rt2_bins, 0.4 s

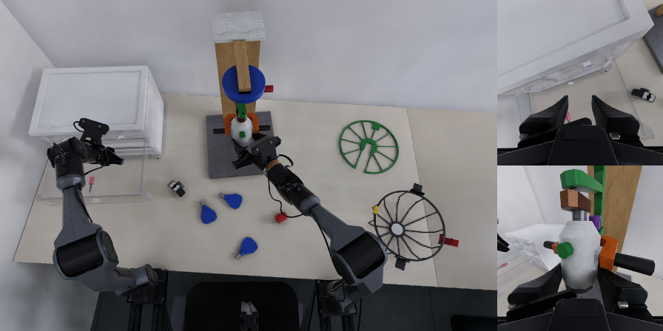R 420 21 251, 76 62 -23, 60 -79 -12, 58. L 362 448 212, 41 8 -91, -21 -96 -18, 40. Camera -6 -3 1088, 37 0 -93, 6 -100 2

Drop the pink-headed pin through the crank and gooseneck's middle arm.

0 127 129 127 128 129 129 133 107 158 111 116 138 158 151
